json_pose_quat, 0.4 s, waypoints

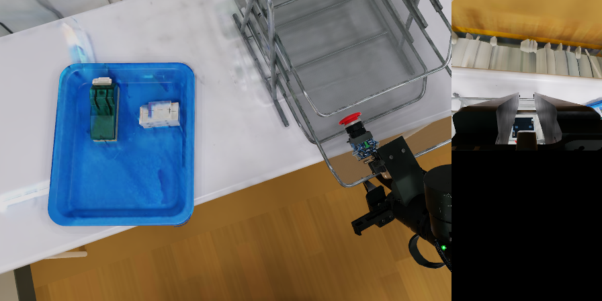R 305 -230 76, 60 10 -79, -16 99 1, 22. L 248 253 249, 99 0 -15, -1 100 -3, 86. Camera 278 34 749, 22 -7 -97, -32 -95 0
{"right": {"position": [0.305, -0.230, 0.076], "rotation": [0.322, -0.075, 0.943, 0.030], "gripper": 0.022}, "left": {"position": [0.248, 0.253, 0.249], "rotation": [0.653, -0.014, 0.758, -0.010], "gripper": 0.086}}

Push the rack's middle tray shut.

{"right": {"position": [0.357, -0.227, 0.079], "rotation": [0.337, -0.072, 0.938, 0.025], "gripper": 0.021}}
